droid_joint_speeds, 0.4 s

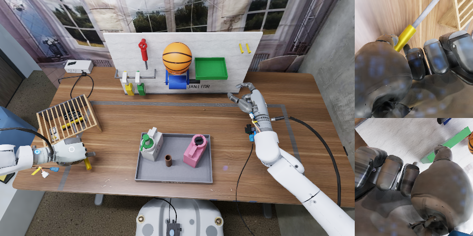R joints -46 -54 -29 -112 24 -18 -31, 661 -215 230, 63 65 -42, -72 70 0, 45, tips -61 -132 236, -57 -186 238, -27 -138 139, -6 -140 136, 14 -147 129. L joints 64 81 5 -89 75 -52 21, 433 405 62, 31 19 -93, 63 -78 5, 15, tips -57 144 234, -58 170 236, -27 136 142, -7 138 139, 12 145 130. Camera 152 3 853, 52 1 -85, 2 -100 -1

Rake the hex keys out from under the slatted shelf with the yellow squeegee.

[0.00, 0.00, 0.00, 0.00, 0.00, 0.00, 0.00, 0.51, 0.000, 0.000, 0.000, 0.000, 0.000, 0.000, 0.000, 0.000, 0.000, 0.000, 0.000, 0.000, 0.000, 0.000, 0.000, 1.03, -0.42, -1.17, -0.49, 0.03, -0.14, -0.40, 1.00, 0.000, 0.000, 0.000, 0.000, 0.000, 0.000, 0.000, 0.000, 0.000, 0.000, 0.000, 0.000, 0.000, 0.000, 0.000]
